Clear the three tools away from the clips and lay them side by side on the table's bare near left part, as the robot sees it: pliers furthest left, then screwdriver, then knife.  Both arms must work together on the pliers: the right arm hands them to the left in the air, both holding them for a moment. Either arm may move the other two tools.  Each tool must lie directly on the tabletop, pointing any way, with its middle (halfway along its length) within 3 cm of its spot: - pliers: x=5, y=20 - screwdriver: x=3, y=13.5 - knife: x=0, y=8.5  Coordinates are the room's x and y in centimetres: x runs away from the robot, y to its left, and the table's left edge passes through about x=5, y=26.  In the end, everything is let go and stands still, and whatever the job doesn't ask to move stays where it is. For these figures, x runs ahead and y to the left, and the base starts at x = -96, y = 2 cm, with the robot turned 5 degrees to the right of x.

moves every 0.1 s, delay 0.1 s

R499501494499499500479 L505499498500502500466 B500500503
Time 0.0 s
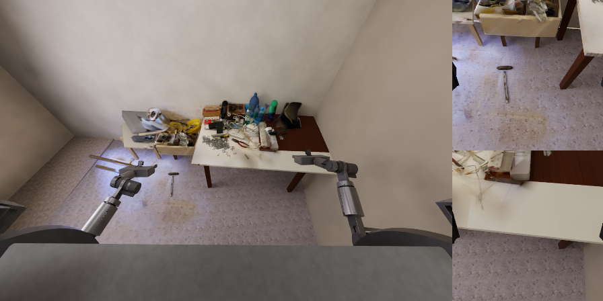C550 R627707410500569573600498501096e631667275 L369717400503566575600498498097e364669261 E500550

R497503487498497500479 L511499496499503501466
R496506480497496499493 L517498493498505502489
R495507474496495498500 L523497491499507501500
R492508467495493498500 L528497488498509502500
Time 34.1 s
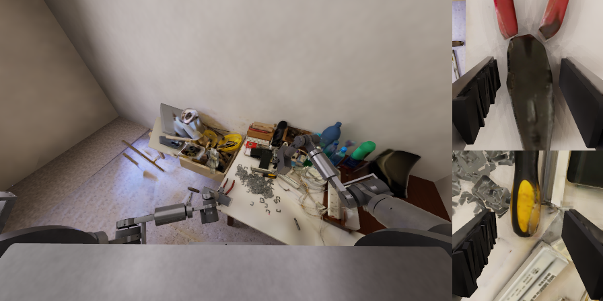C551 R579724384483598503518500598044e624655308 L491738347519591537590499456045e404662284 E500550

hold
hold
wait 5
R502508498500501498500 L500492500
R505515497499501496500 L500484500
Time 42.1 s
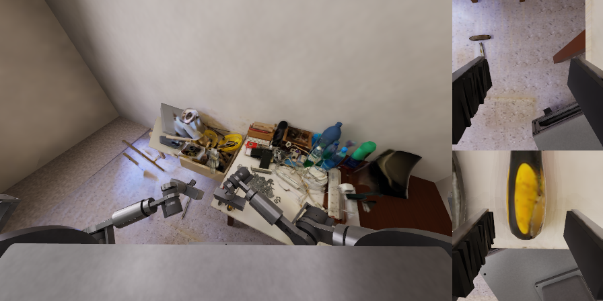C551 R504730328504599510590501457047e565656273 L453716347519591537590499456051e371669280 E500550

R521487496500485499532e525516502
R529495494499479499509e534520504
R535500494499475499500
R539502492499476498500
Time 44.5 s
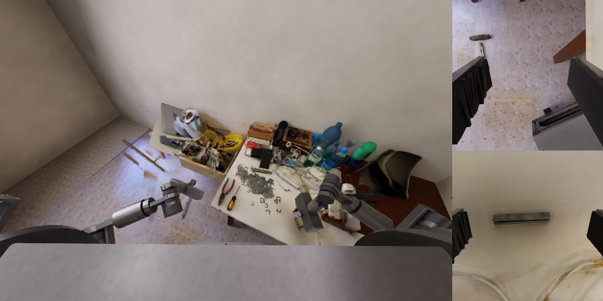C551 R596727306500600501494499600079e666661269 L453716347519591537590499456051e371669280 E500550

R511501498499495499500e506498494
R505501499e503500493
hold
hold
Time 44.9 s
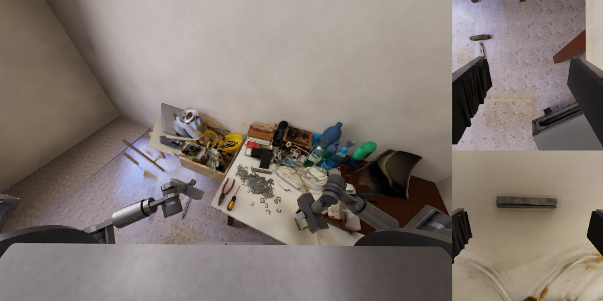C551 R599727305500600500487501599079e669660268 L453716347519591537590499456051e371669280 E500550

hold
R501508499
R501515498
R501519498
R501522498500500501500
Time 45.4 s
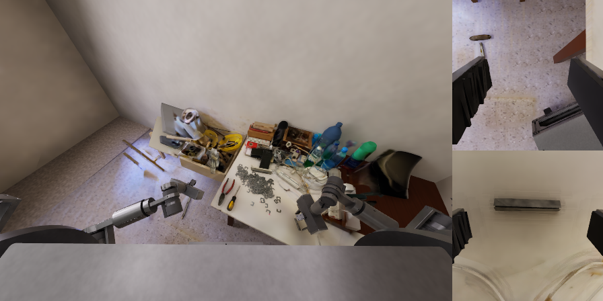C551 R600731305500600500488500599079e669660266 L453716347519591537590499456051e371669280 E500550

R501521498
R501518499
R500514499
R500511499
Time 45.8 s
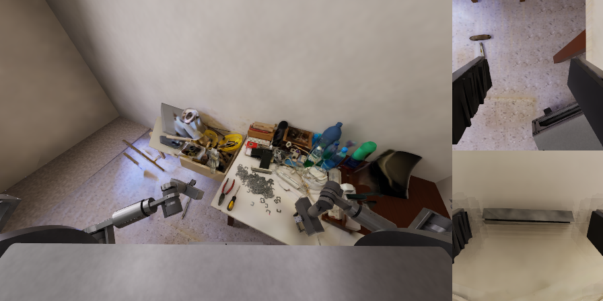C551 R600739305500600500488500599079e669660264 L453716347519591537590499456051e371669280 E500550

R500506500500500500460
R500501500500500500460
R500500500500500500460
R500501500500500500460e497503496
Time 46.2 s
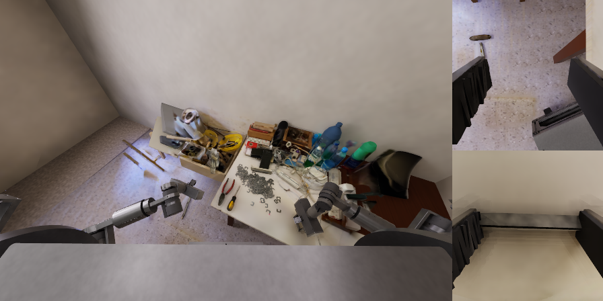C551 R600741305500600500488500599063e669660264 L453716347519591537590499456051e371669280 E500550

R500501500500500500460e497503496
R499495499
R500490500
R500486501
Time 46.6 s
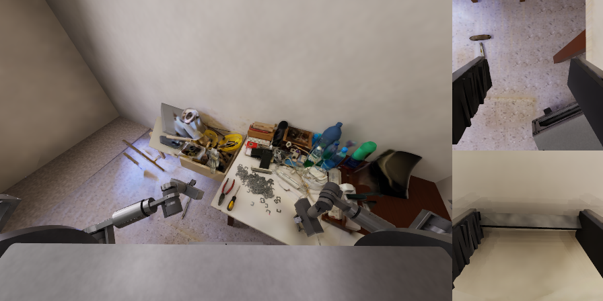C551 R600740305500600500488500599063e669661263 L453716347519591537590499456051e371669280 E500550

R500483501
R500484501
R500486501
R500493501
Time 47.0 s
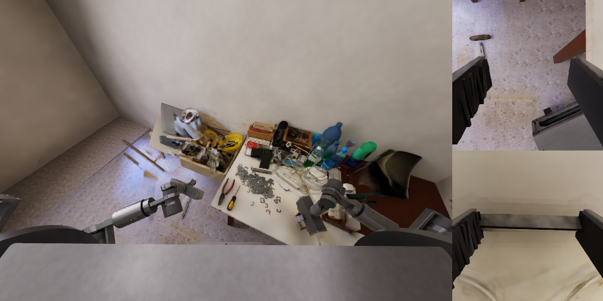C551 R600733304500600500488500599063e669660264 L453716347519591537590499456051e371669280 E500550

hold
hold
hold
hold
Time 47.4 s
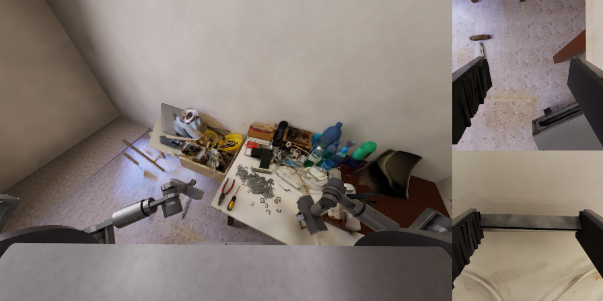C551 R600732305500600500488500599063e669660265 L453716347519591537590499456051e371669280 E500550

hold
hold
R494500502500501500490
R488500504500502500490
R481499507501504502490
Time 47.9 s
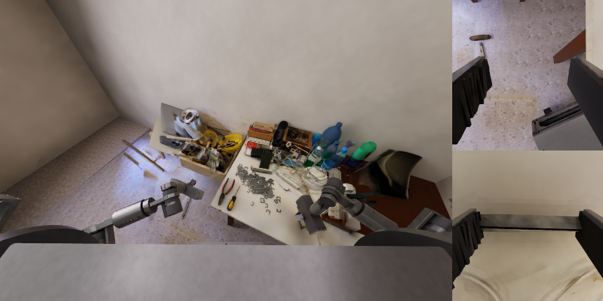C551 R598731305500600500489500599063e667661265 L453716347519591537590499456051e371669280 E500550

R476499508501505502490
R469499510500506502490
R462498513500508503490
R456498515500509504490
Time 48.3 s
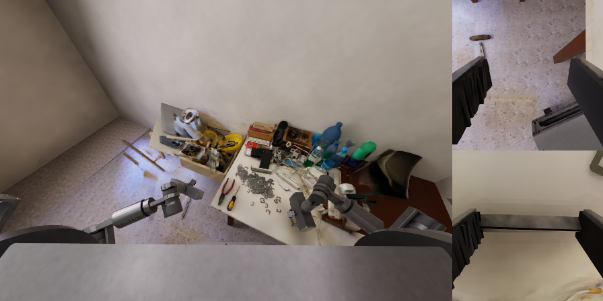C551 R587731310497600501498499600063e657665268 L453716347519591537590499456051e371669280 E500550

R450498516501509504490
R448497517501510504490
R447497517500510504490
R447497517501510504490
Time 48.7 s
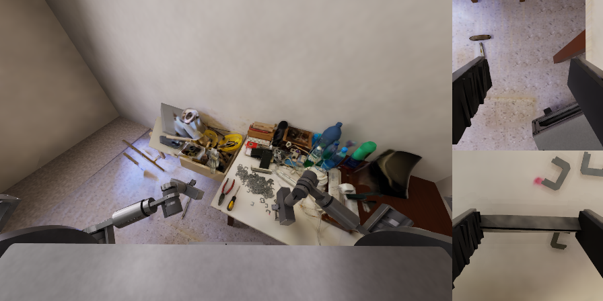C551 R566730317492600502513499599063e639670273 L453716347519591537590499456051e371669280 E500550

R447496517501510505490e452505505
R447497517500510504490e451502504
R447497517500510504490
R451497515500509504490
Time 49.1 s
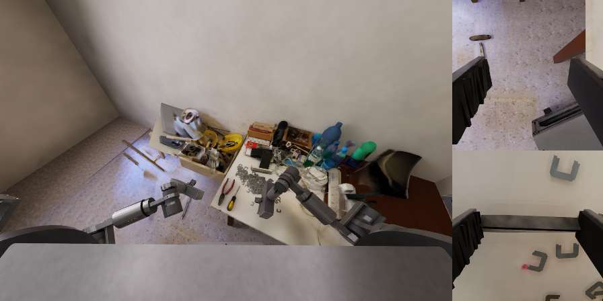C551 R543729326486599505529499596063e618671277 L453716347519591537590499456051e371669280 E500550

R456497514501509503490
R464500511501508503490
R470503509500507503490
R480512506500504502490
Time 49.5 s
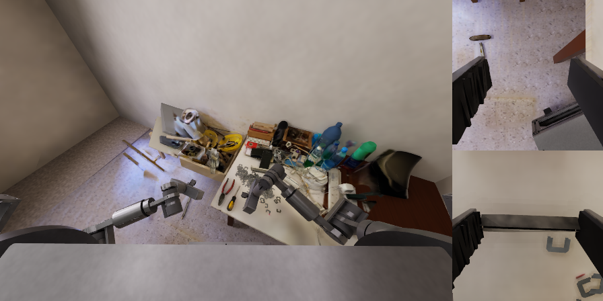C551 R527729331483598508540499592063e605669280 L453716347519591537590499456051e371669280 E500550

R488520503
R495520501
R499518500
R500515500
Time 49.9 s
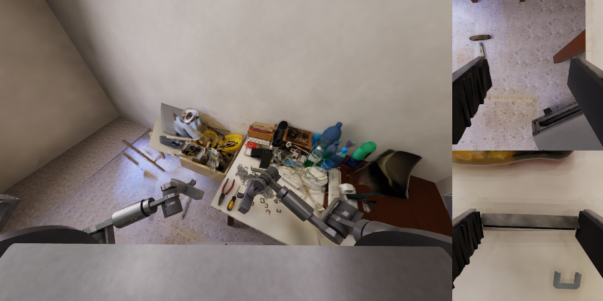C551 R521736333481598509543500590063e600668280 L453716347519591537590499456051e371669280 E500550

R500512499
R500506499500500500514
R500501500500500500514
R500501500500500500507
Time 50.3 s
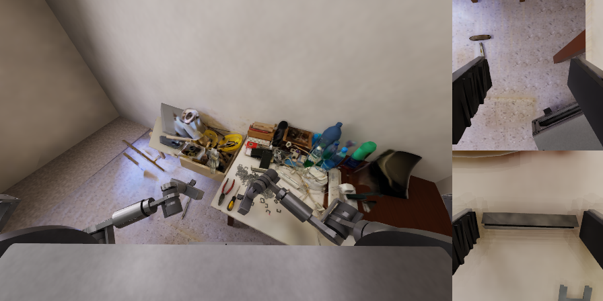C551 R521740333481598509543500590073e600669279 L453716347519591537590499456051e371669280 E500550

hold
hold
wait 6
R500493500
R500485500
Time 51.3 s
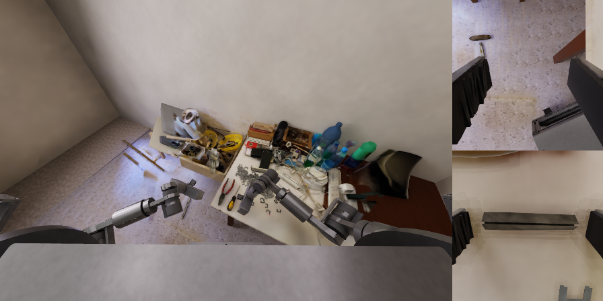C551 R521739333481598509543500590077e600669279 L453716347519591537590499456051e371669280 E500550

R500476502
R499470502
R497464505501500503500
R495459508502500506500
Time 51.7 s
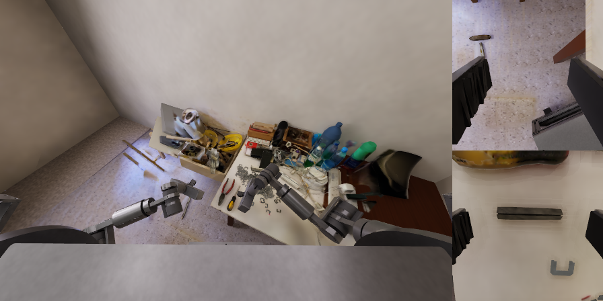C551 R521728333481598509543500590077e600668281 L453716347519591537590499456051e371669280 E500550

R495458511503500506500
R495458512503500507500
R495464510503501506500
R496470509503501505500
